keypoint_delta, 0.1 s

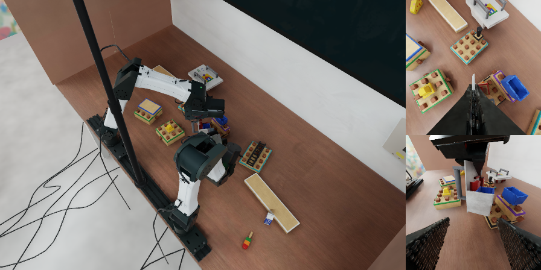R 18 983 674, -38 28 88, 92 1 40, 82. L -23 935 800, -1 80 60, 100 -5 8, 4. Camera 1070, 0 81 59, 100 0 0

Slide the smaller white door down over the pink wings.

R500500500496500498504500502 L508519476486492513495490513
